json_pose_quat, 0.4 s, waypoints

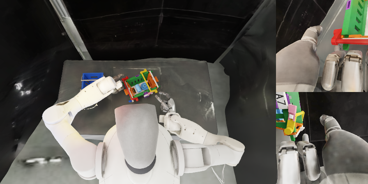R 374 -142 153, 65 76 -7, -52 51 68, 49, tips -53 -65 200, -51 -126 201, -25 -77 96, -5 -80 91, 13 -87 82. L 521 100 127, 63 -70 -34, -35 14 -93, 48, tips -50 68 198, -49 125 198, -25 77 98, -4 79 93, 14 85 83. Camera 47 2 1210, 32 -1 -95, -3 -100 0
{"right": {"position": [0.374, -0.142, 0.153], "rotation": [0.471, -0.041, 0.732, 0.491], "gripper": 0.049, "thumb": [-0.053, -0.065, 0.200], "index": [-0.051, -0.126, 0.201], "middle": [-0.025, -0.077, 0.096], "ring": [-0.005, -0.080, 0.091], "little": [0.013, -0.087, 0.082]}, "left": {"position": [0.521, 0.100, 0.127], "rotation": [0.158, -0.356, 0.738, -0.552], "gripper": 0.048, "thumb": [-0.050, 0.068, 0.198], "index": [-0.049, 0.125, 0.198], "middle": [-0.025, 0.077, 0.098], "ring": [-0.004, 0.079, 0.093], "little": [0.014, 0.085, 0.083]}}

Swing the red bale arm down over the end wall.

{"right": {"position": [0.375, -0.142, 0.154], "rotation": [0.471, -0.041, 0.731, 0.492], "thumb": [-0.054, -0.064, 0.200], "index": [-0.051, -0.127, 0.201]}, "left": {"position": [0.524, 0.091, 0.149], "rotation": [0.176, -0.363, 0.735, -0.545], "gripper": 0.051, "thumb": [-0.049, 0.068, 0.198]}}
